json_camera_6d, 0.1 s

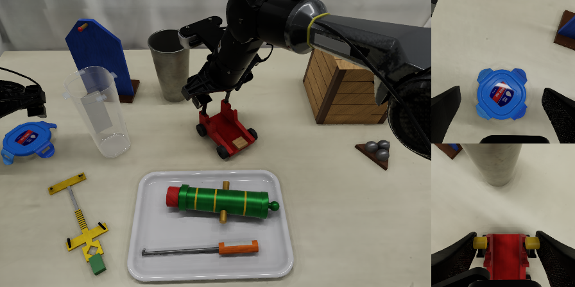R -5 -101 588, -27 32 91, 80 -46 39, 71. L -377 -52 546, -15 21 97, 96 -18 19, 99. Camera 484, 2 -63 -78
{"right": {"position": [-0.005, -0.101, 0.588], "rotation": [-0.543, -0.829, 0.133, 0.797, -0.458, 0.395], "gripper": 0.071}, "left": {"position": [-0.377, -0.052, 0.546], "rotation": [-0.216, -0.961, 0.171, 0.965, -0.183, 0.189], "gripper": 0.099}}

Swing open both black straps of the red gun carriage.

{"right": {"position": [-0.012, -0.106, 0.598], "rotation": [-0.538, -0.832, 0.136, 0.802, -0.455, 0.387], "gripper": 0.063}, "left": {"position": [-0.377, -0.052, 0.546], "rotation": [-0.216, -0.961, 0.172, 0.965, -0.182, 0.190], "gripper": 0.099}}
